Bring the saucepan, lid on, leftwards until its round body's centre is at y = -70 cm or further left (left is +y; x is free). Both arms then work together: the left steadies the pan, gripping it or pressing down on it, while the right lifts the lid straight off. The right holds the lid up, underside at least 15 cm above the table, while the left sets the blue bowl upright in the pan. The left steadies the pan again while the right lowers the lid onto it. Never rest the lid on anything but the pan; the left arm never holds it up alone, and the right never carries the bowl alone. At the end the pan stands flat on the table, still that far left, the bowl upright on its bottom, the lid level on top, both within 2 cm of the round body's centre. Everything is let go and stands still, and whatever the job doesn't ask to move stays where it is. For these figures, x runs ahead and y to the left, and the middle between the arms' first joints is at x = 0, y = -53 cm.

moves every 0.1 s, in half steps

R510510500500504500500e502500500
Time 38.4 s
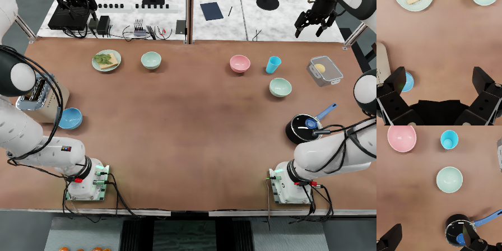C564 R631649431502600491600499506090e633591318 L386642445500600501600500497089e373592328

R542540500498514500500e506500498
R588586493496530502500e514500496
R636636483496548504500e520498492
R676682459494564504500e526498488
R695714423494576506500e528496482
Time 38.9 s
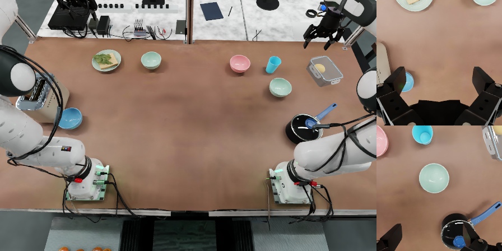C564 R653669428499599488599499484090e636591318 L386642445500600501600500497089e373592328

R634658431496558506500e520496482
R623664403496564508500e518496474
R613666377498572508500e516494470
R617684343498582508500e518494464
R581636371500562506500e510494466
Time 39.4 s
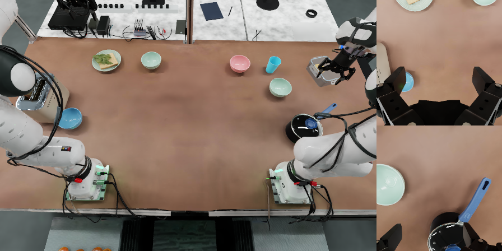C564 R683704407491598484583499444090e641591317 L386642445500600501600500497089e373592328

R561624362500560506500e506494464
R537604370500558504500e502494462
R521594376500556504500e498494462
R507568400502544502500e494494464
R496532440504528502500e490494466
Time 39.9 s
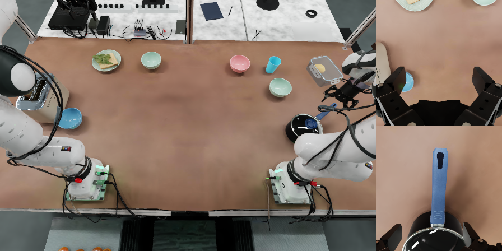C564 R693725383484597484563498422090e645591315 L386642445500600501600500497089e373592328

R488502476506516500500
R484486498508510500500
R484480504508508498500
R484482504508506498500
R484484502506506500500
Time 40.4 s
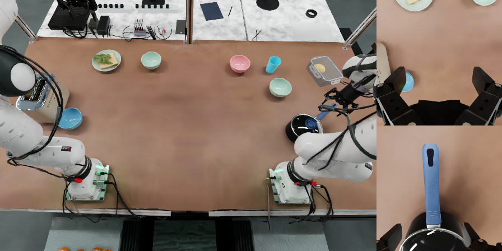C564 R693726382483598486560499420090e644591314 L386642445500600501600500497089e373592328

R484486500506504500500
R488490500
R492496500
hold
hold
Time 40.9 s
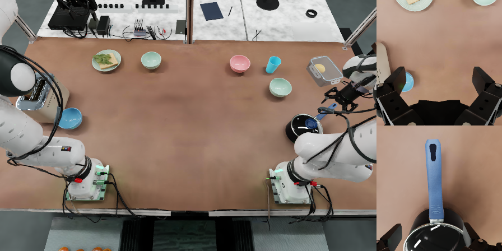C564 R691724382483598489558501419090e642590310 L386642445500600501600500497089e373592328

R502504502
R504504502
R504504502
R504504502
R504504502
R504504502
R504504502
R504504502
R506522502498500500483
R508542500498502500483
R508564498498502500484
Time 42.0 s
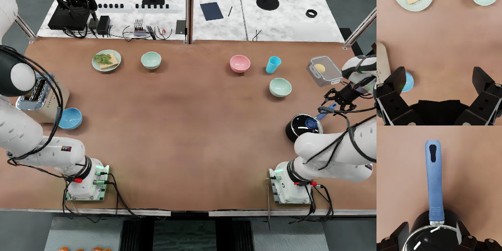C564 R691725382483598489558501419073e643590311 L386642445500600501600500497089e373592328

R508578496
R506566494
R504558494
R504546496
R502540496
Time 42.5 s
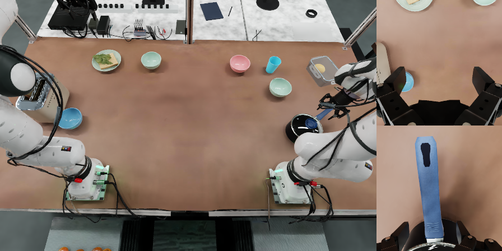C564 R692737382484598488556499417073e647593319 L386642445500600501600500497089e373592328

R502534496
R500530496
R500526496
R500524498502494502500
R498524498502494502500
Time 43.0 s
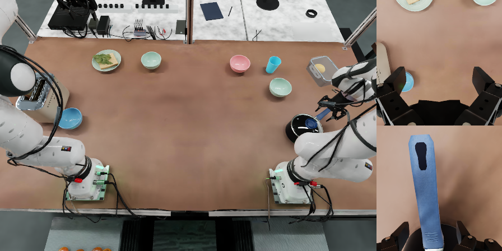C564 R692742381484598488556499417073e649594322 L386642445500600501600500497089e373592328

R498524498502494502500
R498522496502494502500
R498516496502494502500
R498510496500494502500
R498506496500494502500
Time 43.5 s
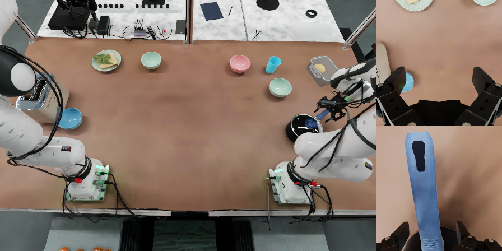C564 R692744381483598488556499417073e650595324 L386642445500600501600500497089e373592328

R498504498502494502500
R500504498
hold
hold
hold
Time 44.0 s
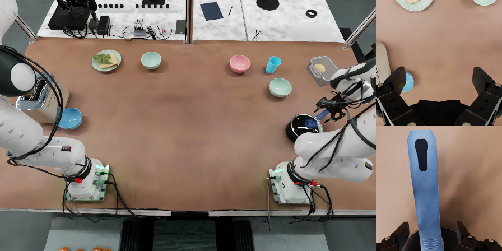C564 R692745381483598488558500418073e650595324 L386642445500600501600500497089e373592328

hold
hold
hold
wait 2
R498498500500500500460
R498498500500500500460
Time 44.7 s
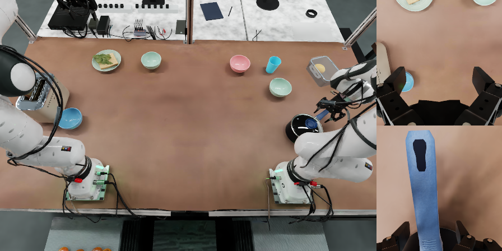C564 R692745381483598488558500418063e650595324 L386642445500600501600500497089e373592328

R498498500500500500460
R500498500500500500460
R500498500500500500461
R500498498498500500470
R500498498498500500470
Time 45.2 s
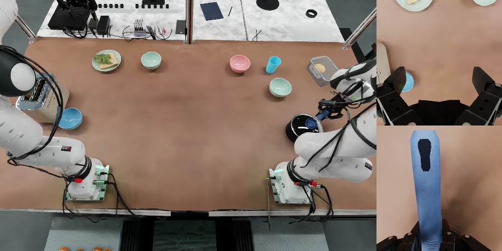C564 R692745381483598489558501418031e650595324 L386642445500600501600500497089e373592328

R500498498498500500470
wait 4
R500486498
R500474498
R478474498498498500490
R458476496500494500490
R428476496500490498490
R404476495500488498490
R404476491500490498490
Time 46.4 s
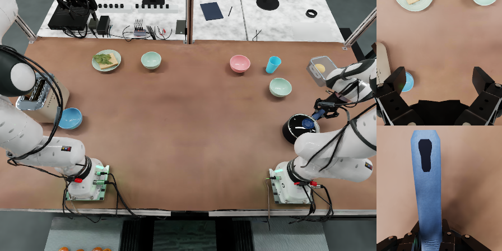C564 R684745382482598487562501422031e648594323 L386642445500600501600500497089e373592328

R400476489500490498490
R398478489502490496490
R410478491502492496490
R406478493504490496490 L510510500500496500500
R404478495504490496490 L520518502500494500500
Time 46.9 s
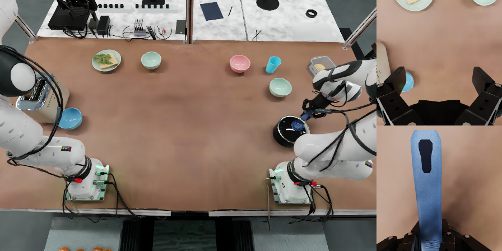C564 R668744381483597483569500427031e643592320 L386642445500600501600500498089e373592328

R414478497506492496490 L524522502500492500500
R408480499506490496490 L532528506500490500500
R404480501506490496490 L534530506502488500500
R412480501506492498490 L532528506502490500500
R408480503508490498490 L532528506502488500500
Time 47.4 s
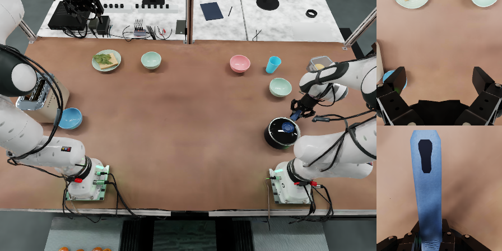C564 R652744381486597481576499435030e638591317 L391647445500600500600500503089e374592328

R404480503508490498490 L532530504502488500500
R414480503508490498490 L530526504502488500500
R408480503508490498490 L532528506502488500500
R406480503508488498490 L534528506502488500500
R414480503508490498490 L530526506502490500500
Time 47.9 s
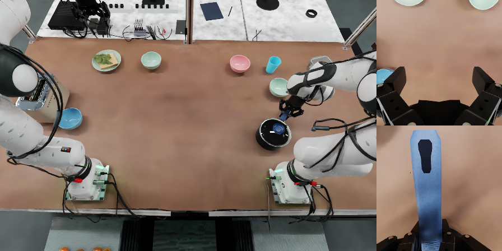C564 R637744381487597480582499443031e634591316 L396652446500600500599500510089e375593329

R410480503508490498490 L532528506502490500500
R406480503508488498490 L532530506502488500500
R416480503508490498490 L530526506502488500500
R410480505508488498490 L532528506502488502500
R406480505506488500490 L534528506502488502500
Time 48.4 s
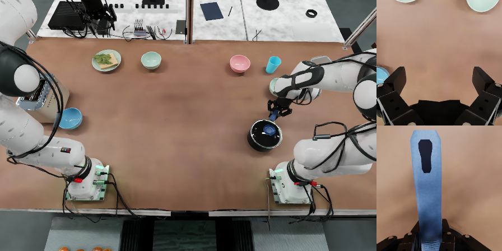C564 R621744380490597479588499453031e631591316 L401657446500600500599500517089e376593330

R414480507506488500490 L530526506502490502500
R408480511506488500490 L530528506502488502500
R404480515506486500490 L530530506504488502500
R410482515506488502490 L526526506504490502500
R404484515504486502490 L528528506504490502500
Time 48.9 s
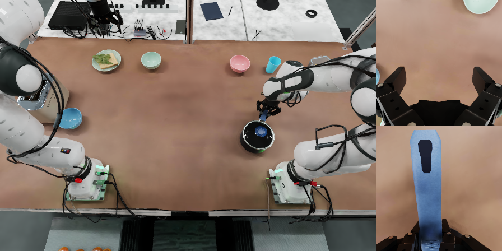C564 R607743380493598480593499464031e627591315 L407663446501600500597499523089e377593331

R398488515504486502490 L528528506502488502500
R406490515502488502490 L526526506502488502500
R400494515500486502490 L528528508502488502500
R396496517500484502490 L530530508502488502500
R404498517500484502490 L526526508502490502500
